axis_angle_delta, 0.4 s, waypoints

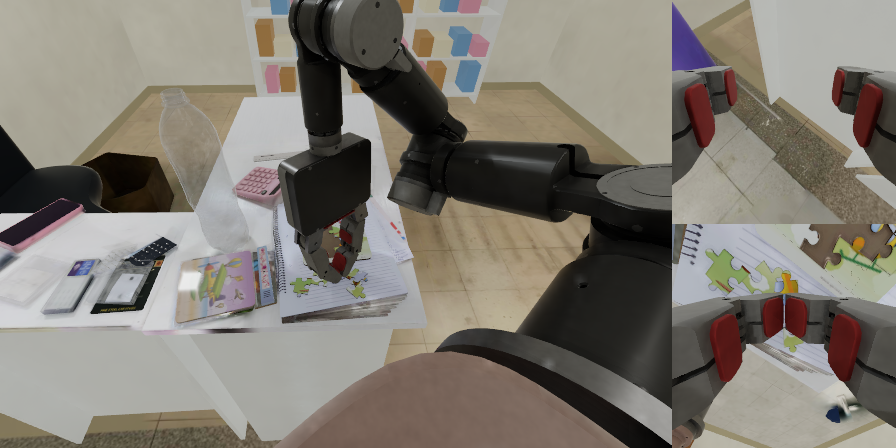R 330 -307 30, -11 2 -99, -4 -100 -1, 9. L 607 413 -226, 74 0 -68, -1 -100 -2, 105. Base. Head -44 45. Camera 59 -54 532, 52 -48 -70, -68 -73 0

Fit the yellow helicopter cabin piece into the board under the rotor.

right position: 0.0 -0.1 -0.2; rotation: 0.26 -0.47 0.85 0.2; gripper: 0.8
left position: 0.0 0.0 0.0; rotation: 0.91 -0.14 -0.39 0.1; gripper: 10.6
base: 0.0 0.0 0.0
